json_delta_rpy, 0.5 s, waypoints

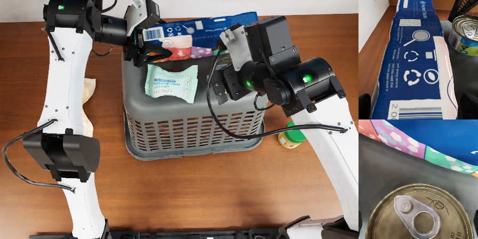R 360 -78 310, 53 31 -79, 51 -86 0, 97. L 438 63 328, 10 -90 -43, -99 -12 3, 78. Camera 24 34 895, 36 0 -93, -2 -100 -1

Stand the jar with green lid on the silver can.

{"right": {"position": {"x": -4.3, "y": -1.1, "z": -10.4}, "rotation": {"roll": -0.6, "pitch": 1.8, "yaw": 0.0}}, "left": {"position": {"x": -6.4, "y": -0.4, "z": 2.7}, "rotation": {"roll": 1.0, "pitch": -0.5, "yaw": 0.1}}}
